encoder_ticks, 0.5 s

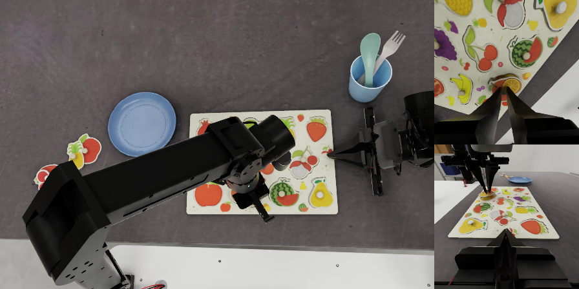R joints 7 112 42 -6 -68 -76, 266 -110 13, -3 93 -37, 100 3 0, 0. L joints -53 102 67 -55 0 7, 190 61 34, -1 1 -100, -85 -52 1, 11. Camera -3 1 842, 33 14 -93, 4 -99 -13
2132,3319,2521,1974,1277,1180,0,1448,3211,2808,1420,2045,2124,11

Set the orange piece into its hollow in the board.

2132,3320,2518,1972,1304,1181,0,1448,3214,2803,1429,2045,2124,0
